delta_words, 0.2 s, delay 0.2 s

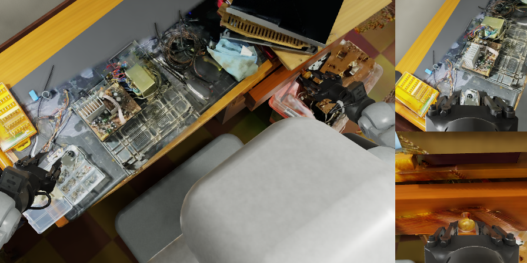R 322 1366 418, -46 66 59, 79 0 61, 33. L -326 1064 132, 10 86 50, 90 13 -41, 31. Camera 1266, 0 98 18, 100 0 0

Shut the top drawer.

R left 16 down 1 away 22 tipaway 0 close 33 L right 0 tipaway 0 open 1
